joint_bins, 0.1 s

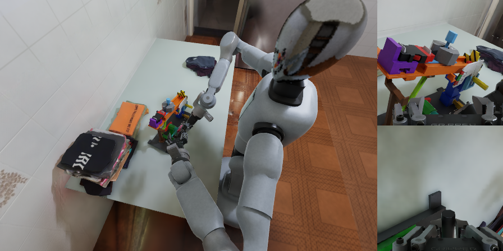R joints 13 51 -90 117 -32 -19 -20, 400 52 107, 39 63 -68, 9 70 70, 18. L joints -2 3 70 -129 -83 5 14, 383 106 269, 48 -79 -38, -74 -60 30, 67. Camera 134 540 1041, 21 -53 -82, -93 -38 0

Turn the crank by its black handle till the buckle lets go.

129 127 128 129 128 128 128 0 128 128 128 128 128 128 128 169
